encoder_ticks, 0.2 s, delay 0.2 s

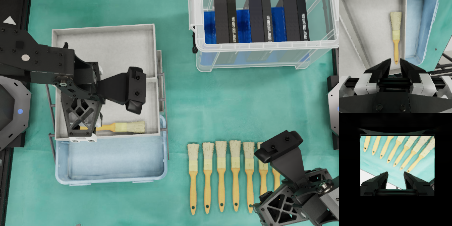R joints 38 -3 32 -2 56 101, -198 -208 113, -4 11 -99, 47 -88 -12, 39. L joints 2 -8 30 -12 69 5, -35 175 145, -19 1 -98, -98 -1 19, 22. Camera -150 0 799, 18 3 -98, 1 -100 -2
2478,2019,2407,2023,2682,3198,39,2068,1952,2388,1906,2835,2107,22

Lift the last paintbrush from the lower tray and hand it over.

2409,2064,2292,2001,2706,3009,40,2067,1975,2417,1890,2788,2119,21
